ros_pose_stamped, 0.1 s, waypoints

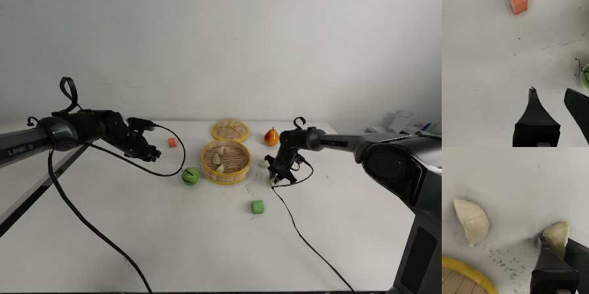R 381 -205 16, 1 1 -100, -86 -50 -1, 18. L 385 280 145, 41 -2 -91, -24 -97 -8, 38. Camera 19 32 529, 74 -2 -68, -1 -100 2
right_pose: {position: {x: 0.3814, y: -0.2053, z: 0.0156}, orientation: {x: -0.867, y: 0.498, z: -0.001, w: 0.004}}
right_gripper: {position: 0.0176}
left_pose: {position: {x: 0.3848, y: 0.2797, z: 0.1449}, orientation: {x: -0.970, y: 0.125, z: -0.208, w: 0.016}}
left_gripper: {position: 0.0384}

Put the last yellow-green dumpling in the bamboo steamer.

right_pose: {position: {x: 0.3878, y: -0.1914, z: 0.0561}, orientation: {x: -0.867, y: 0.498, z: -0.003, w: 0.003}}
right_gripper: {position: 0.0000}
left_pose: {position: {x: 0.3849, y: 0.2793, z: 0.1451}, orientation: {x: -0.970, y: 0.126, z: -0.208, w: 0.013}}
left_gripper: {position: 0.0401}
